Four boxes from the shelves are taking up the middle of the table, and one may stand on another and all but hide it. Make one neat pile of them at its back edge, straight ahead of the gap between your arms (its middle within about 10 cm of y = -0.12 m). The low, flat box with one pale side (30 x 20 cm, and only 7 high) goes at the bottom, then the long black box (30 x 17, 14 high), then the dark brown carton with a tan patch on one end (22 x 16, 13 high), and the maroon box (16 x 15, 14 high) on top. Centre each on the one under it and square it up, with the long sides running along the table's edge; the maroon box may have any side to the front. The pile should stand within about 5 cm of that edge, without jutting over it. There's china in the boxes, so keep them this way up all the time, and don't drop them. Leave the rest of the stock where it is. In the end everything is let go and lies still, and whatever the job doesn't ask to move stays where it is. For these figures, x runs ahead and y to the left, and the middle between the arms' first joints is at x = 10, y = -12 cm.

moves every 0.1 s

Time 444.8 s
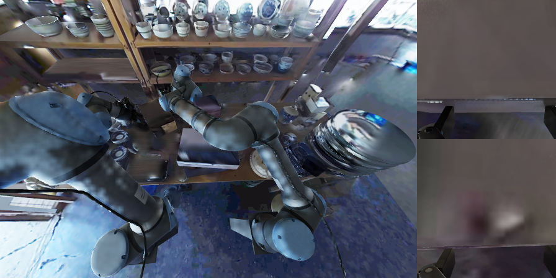C558 R437665410455589492445479581087 L405665388547582532556499417088

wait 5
R500499499 L502499499
R500499498 L503499498
R504497495500497500500 L509497492500497500500
R507495492500494500500 L513496487500495500500
R513492486499490500500 L523493476500490500500
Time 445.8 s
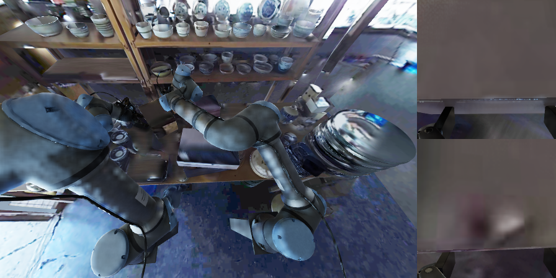C558 R439664408455589490441479578087 L408663384546582534560500420088

R517492483499487500500 L529493471500488500500
R521496479499485500500 L536496464500484500500
R522500478500483501500 L538500463500484500500
R519506480500486501500 L533507467500486500500
R515510483500488500500 L527510474500488500500
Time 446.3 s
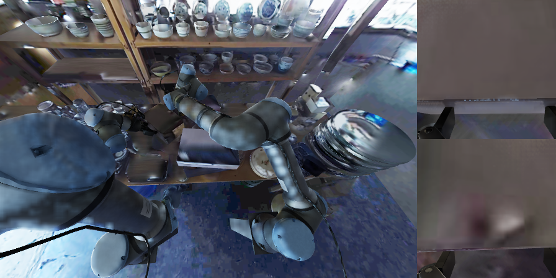C558 R447663400458589481426479564087 L422663370538582543575500434088

R509512489500493500500 L517513484500493500500
R506512493499495500500 L511512490500495500500
R502510497 L504510497
R501509498 L502509499
R501508499 L500505500
